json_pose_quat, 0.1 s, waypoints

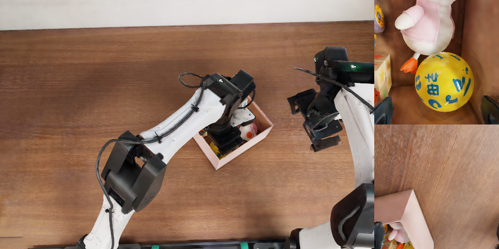R 291 -276 172, -2 1 -100, -95 -30 1, 99. L 296 -68 91, -10 -8 -99, -84 -53 13, 76. Camera 20 16 901, 37 0 -93, -3 -100 -1
{"right": {"position": [0.291, -0.276, 0.172], "rotation": [0.003, 0.807, -0.591, -0.009], "gripper": 0.099}, "left": {"position": [0.296, -0.068, 0.091], "rotation": [0.061, 0.874, -0.482, -0.024], "gripper": 0.076}}

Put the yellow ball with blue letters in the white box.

{"right": {"rotation": [0.003, 0.806, -0.592, -0.009], "gripper": 0.100}, "left": {"position": [0.311, -0.053, 0.163], "rotation": [0.065, 0.872, -0.486, -0.006], "gripper": 0.077}}
